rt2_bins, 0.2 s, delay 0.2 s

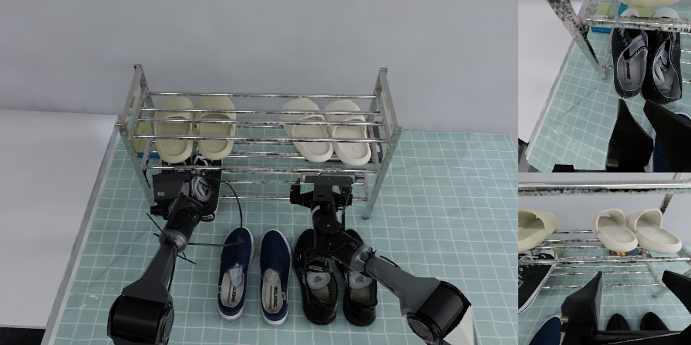R 455 -40 238, 92 -2 -40, -1 -100 3, 99. L 407 326 179, 53 29 -80, 25 -95 -18, 34. Camera -191 85 1126, 60 3 -80, 4 -100 0

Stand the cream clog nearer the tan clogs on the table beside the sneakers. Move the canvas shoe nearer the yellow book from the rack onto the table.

0 134 130 128 129 124 129 0 132 132 129 129 128 129 167
